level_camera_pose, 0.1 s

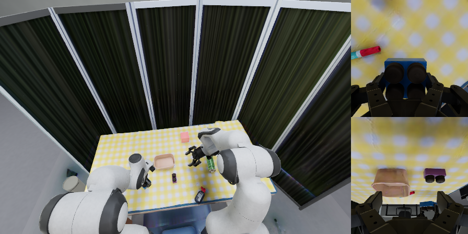R 62 1023 537, -75 64 -13, 18 0 -98, 85. L -247 1051 386, -2 100 -2, 75 0 -66, 62. Camera 1138, -2 72 70, 100 3 0
R516756384425564487518500402085 L438763347498600498575500434062

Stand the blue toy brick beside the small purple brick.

R515756387422561487516500401085 L439760345500600500575500434050
